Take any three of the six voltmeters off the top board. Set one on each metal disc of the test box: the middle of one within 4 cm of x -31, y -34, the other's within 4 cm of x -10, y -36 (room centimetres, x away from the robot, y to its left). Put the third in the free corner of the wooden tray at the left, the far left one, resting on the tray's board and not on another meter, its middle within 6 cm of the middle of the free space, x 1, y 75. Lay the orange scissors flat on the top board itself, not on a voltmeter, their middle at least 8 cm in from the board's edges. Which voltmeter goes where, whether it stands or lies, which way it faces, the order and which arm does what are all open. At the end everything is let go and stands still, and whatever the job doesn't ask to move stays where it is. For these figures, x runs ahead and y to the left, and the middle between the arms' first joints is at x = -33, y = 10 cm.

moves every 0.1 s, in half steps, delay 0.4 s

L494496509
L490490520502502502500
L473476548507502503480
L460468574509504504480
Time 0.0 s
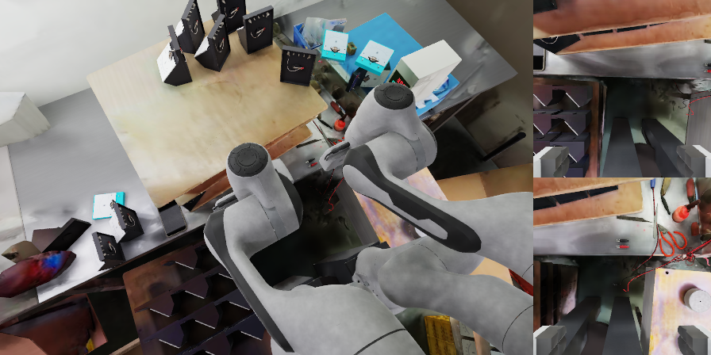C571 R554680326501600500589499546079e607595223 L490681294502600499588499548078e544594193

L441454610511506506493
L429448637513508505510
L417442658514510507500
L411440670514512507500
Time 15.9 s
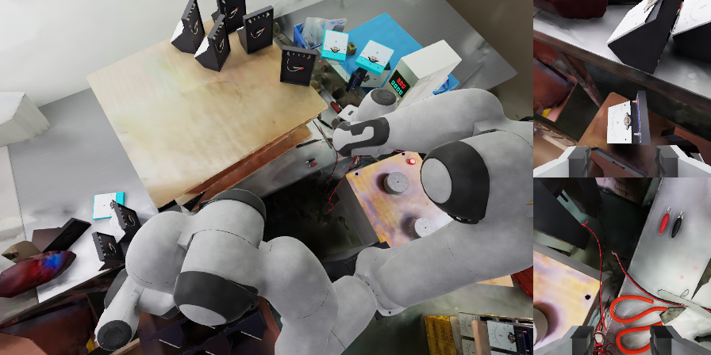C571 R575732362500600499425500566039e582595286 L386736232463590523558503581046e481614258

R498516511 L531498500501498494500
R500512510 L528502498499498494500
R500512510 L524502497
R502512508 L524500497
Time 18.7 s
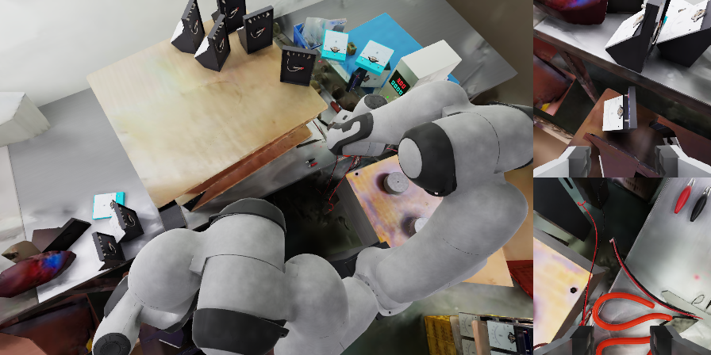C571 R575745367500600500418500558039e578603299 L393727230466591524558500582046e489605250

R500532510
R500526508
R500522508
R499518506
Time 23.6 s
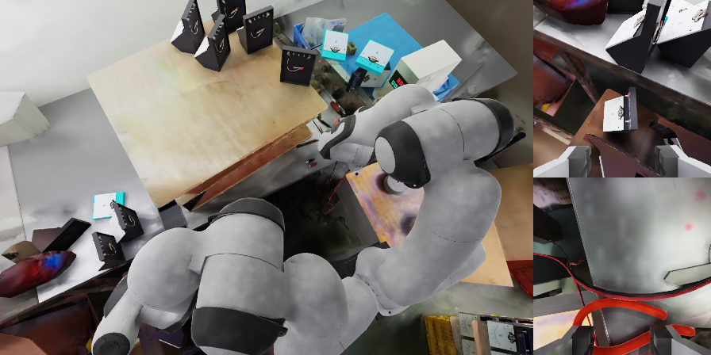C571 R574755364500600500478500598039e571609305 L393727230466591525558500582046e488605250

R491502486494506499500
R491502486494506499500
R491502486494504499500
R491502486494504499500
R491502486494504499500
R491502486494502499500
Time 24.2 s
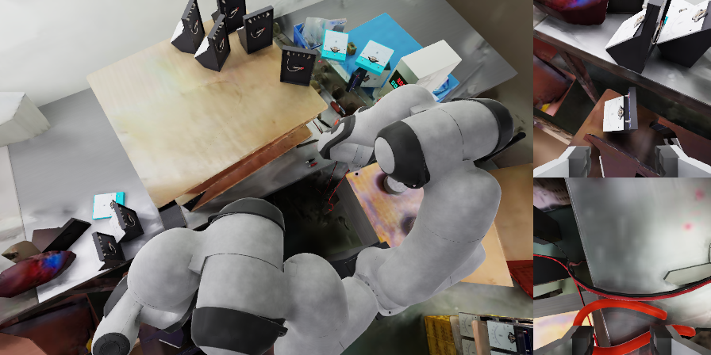C571 R574755364500600500479500598039e571609305 L393727230466591525558500582046e488605250

R491502486494502499500
R491502486494502499500
R491502486494502499500
R491502486494502499500
R491502488494502499500
R492504489
R492506493496500499500
R493506497498498500500
R493508504498494500500
R493508508500492500500
R492508512500488500500
R491508514500486500500
R491508514500484500500
R491508514498484500500
R492508512498488500500
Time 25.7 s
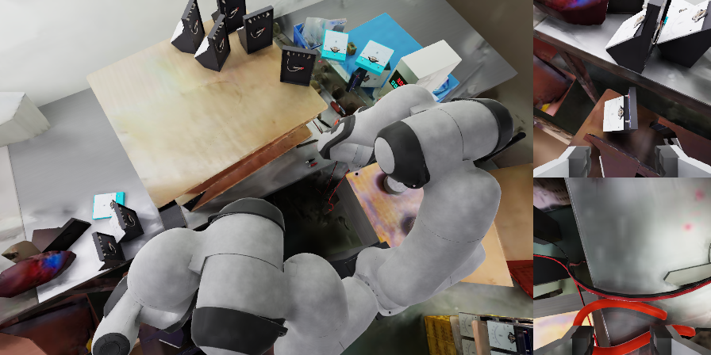C571 R574755364500600500479500598039e571610305 L393727230466591525558500582046e488605250

R496508509498490498500
R497508505498492498500
R499508504498494498500
R498508502498494498500
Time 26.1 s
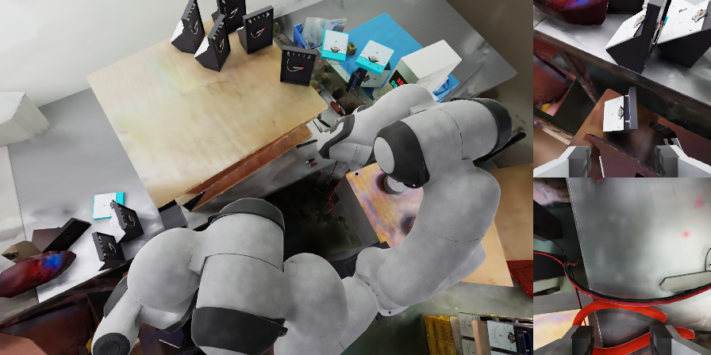C571 R573755365500600501473499596039e571610305 L393727230466591525558500582046e488605250

R498508502
R498508502
R498508502
R498508502
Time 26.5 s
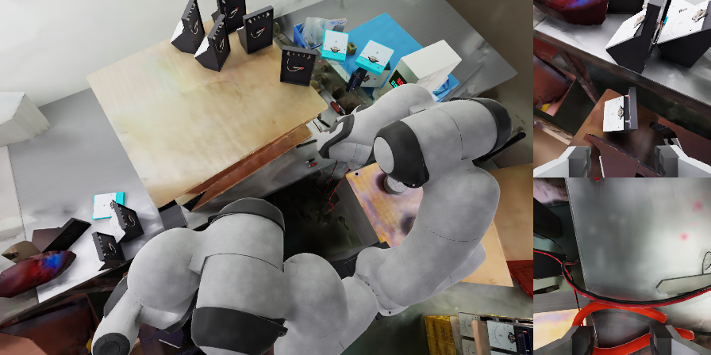C571 R572755366500600501472499596039e571610305 L393727230466591525558500582046e488605250

R498508502
R498508502
R498508502
R498508502
R498508502
R498508502
R498508502
R498508502
R500502502
R500498502498498500500
R502484502498500498500
R504468501498504498500
R518456500498516492538
R530444498500528488538
R540438494501540484525
R544438487500548482500
R537446480501544484500
R528454476500536488500
R515466474499524494500
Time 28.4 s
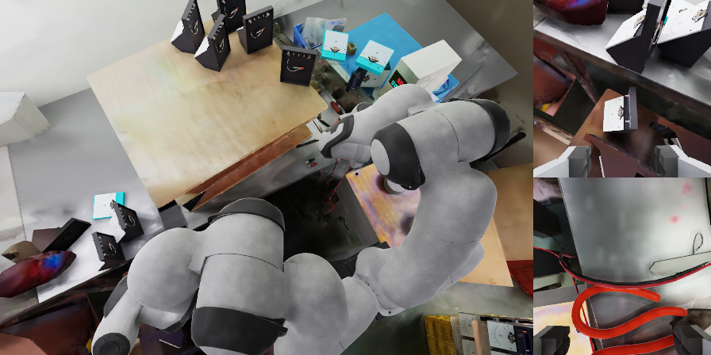C571 R576753367505600501479500598076e569609304 L393727230466591525558500582046e488605250

R505474476498514498500
R501476477496508501500
R499478478496504501500
R500478480
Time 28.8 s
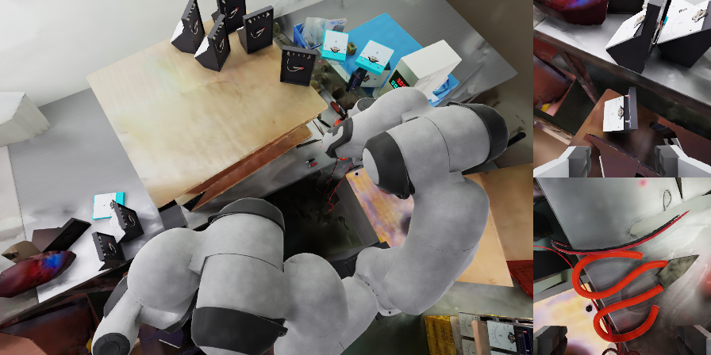C571 R582748368514599501499499600078e565608300 L393727230466591525558500582046e488605250

R498478480
R496480482
R495482487
R498488490
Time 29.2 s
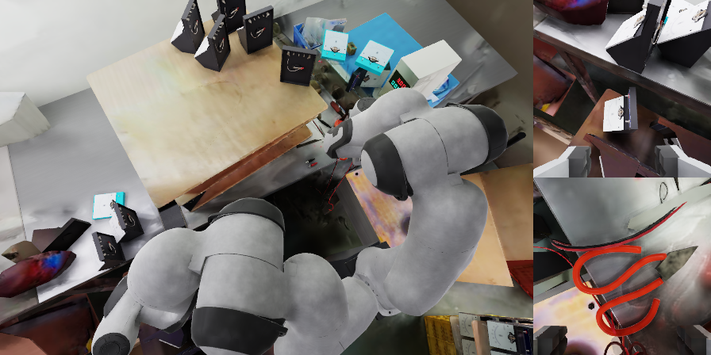C571 R583748368515599501502499600078e564607299 L393727230466591525558500582046e488605250

R499496496
hold
R500504502
R501506504
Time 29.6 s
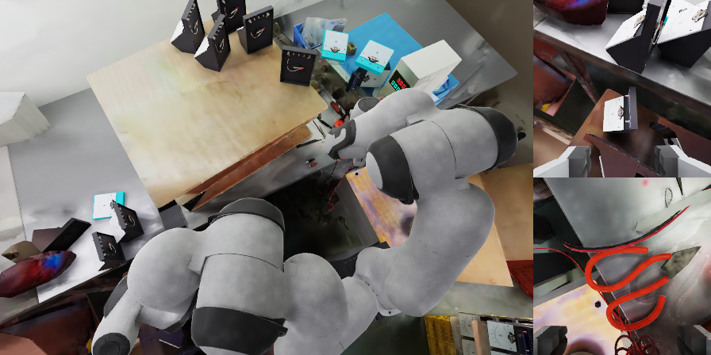C571 R582745365515599499503500600078e565605296 L393727230466591525558500582046e488605250

R501506504
R501506504
R501506504
R501506504
R501506504
R501504504
R501504506
R499502506
R499502506
R499500506
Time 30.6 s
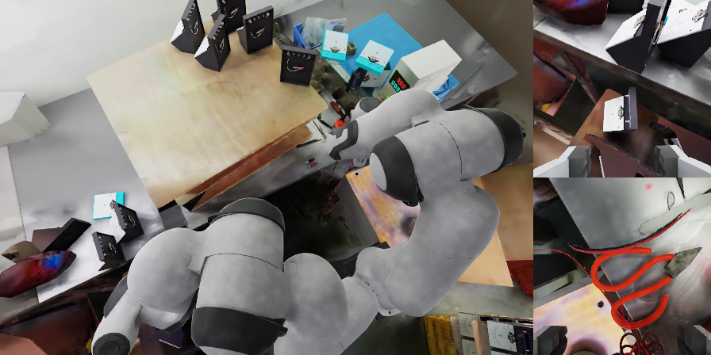C571 R582744364514599499503501600078e566604295 L393727230466591525558500582046e488605250

hold
hold
R500506502
R502512502500500502500
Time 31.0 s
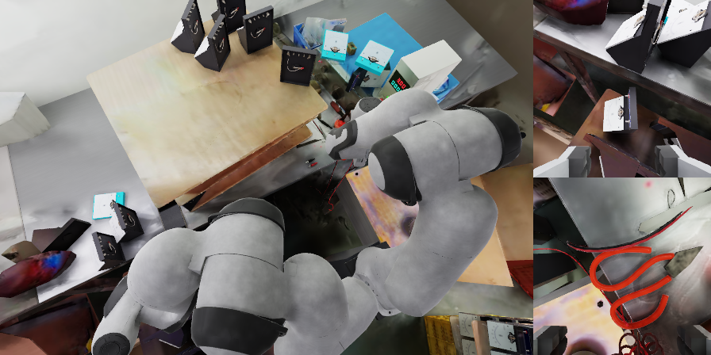C571 R582745365514599499503501600078e566605296 L393727230466591525558500582046e488605250

R506526507501500504500
R509538512501500506500
R512544516502500508500
R514546518502498508500
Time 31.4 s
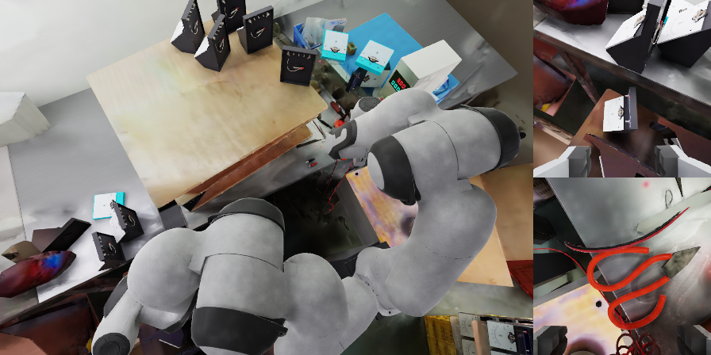C571 R582745365515599499503500600078e566605296 L393727230466591525558500582046e488605250

R512540518501496506500
R509532514
R505524513
R502520512
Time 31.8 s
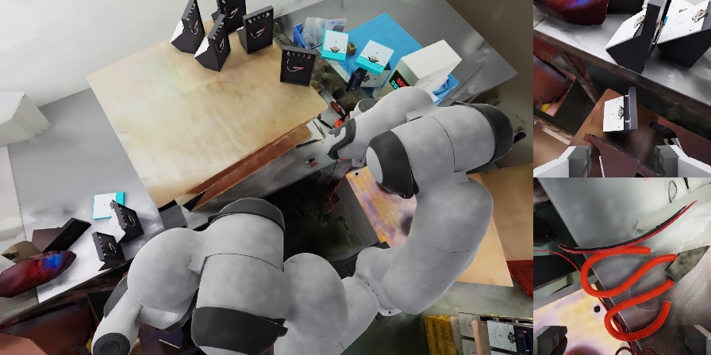C571 R583750366513599498504501600078e566608300 L393727230466591525558500582046e488605250

R502514510
R504510509
R504506507
R504502507
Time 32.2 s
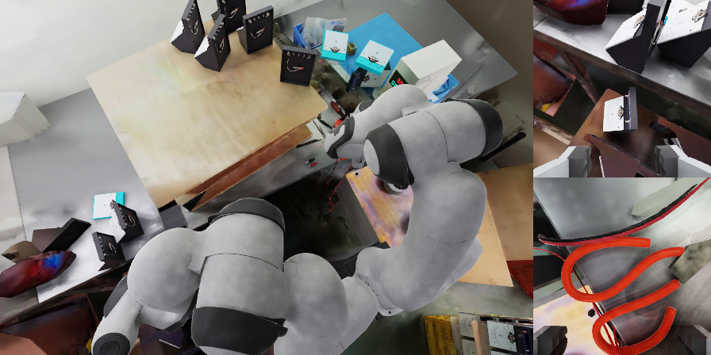C571 R584755367512599498504502600078e567611305 L393727230466591525558500582046e488605250

R503500505
R503500505
R503500505
R503500505
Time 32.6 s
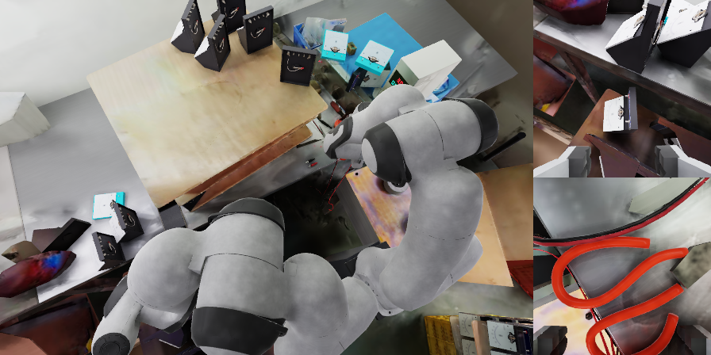C571 R584756368512599498503502600078e567613306 L393727230466591525558500582046e488605250

R503500505
R503500505
R503500505
R503500505
R503500505
R503500505
R503500505
R503500505505498503495
R503500505505498503495
R505500505502498502495
R504500501500498502495
R502498502500500500495
R502498502500500500495
R502498502500500500495
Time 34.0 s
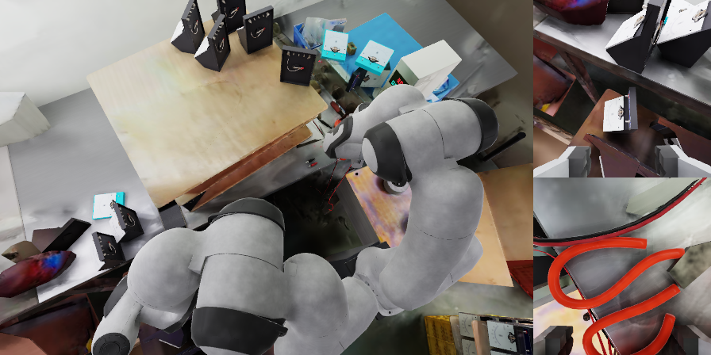C571 R584756368511599499503501600070e567613306 L393727230466591525558500582046e488605250

R502498502500500500495
R502498502500500500495
R500496500500500500508
R500492500
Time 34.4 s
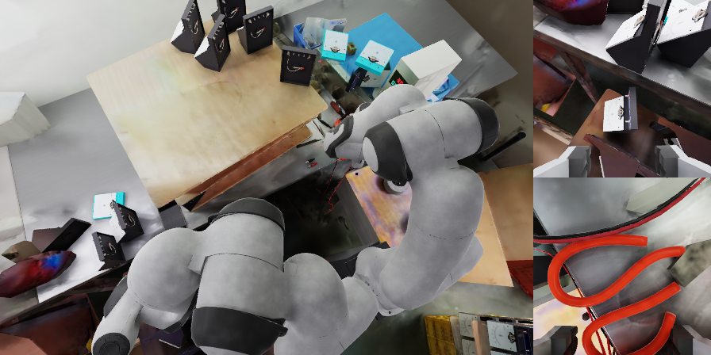C571 R584756368511599499502500600063e567613307 L393727230466591525558500582046e488605250

R498482498
R495472497
R493460495
R490450492
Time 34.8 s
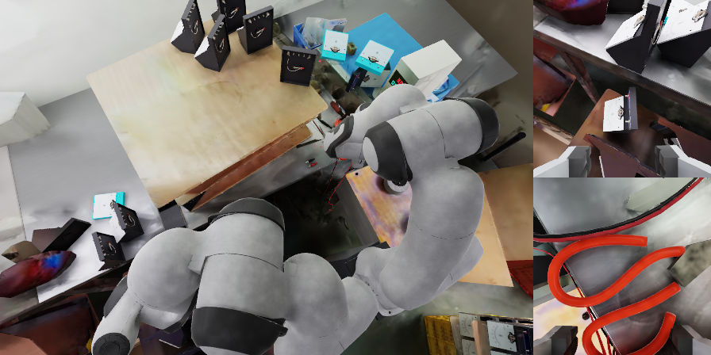C571 R584756368511599499502500600063e568613307 L393727230466591525558500582046e488605250

R489450486
R490454480
R493464475
R494472473
R496478472496504499500
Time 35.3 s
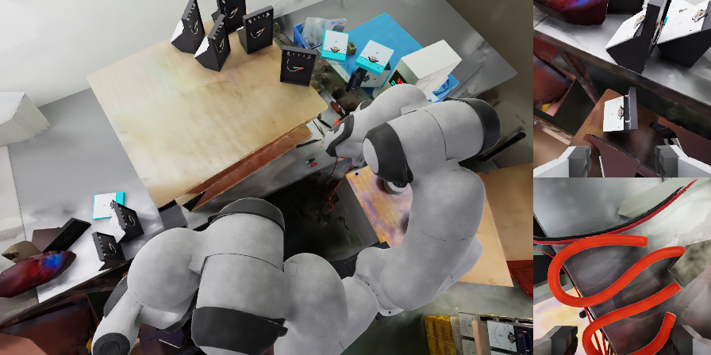C571 R584754370511599501502499600063e567612305 L393727230466591525558500582046e488605250

R497482474496504499500
R497484474496504499500
R497484476496504499500
R497486478
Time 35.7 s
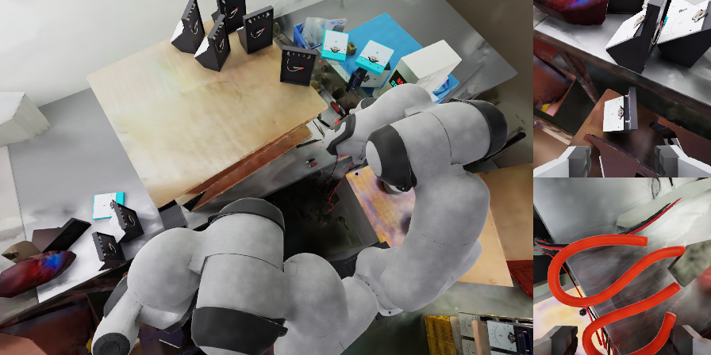C571 R583751370510599502501498600063e567610303 L393727230466591525558500582046e488605250

R497490484
R496494493
R496498499
hold
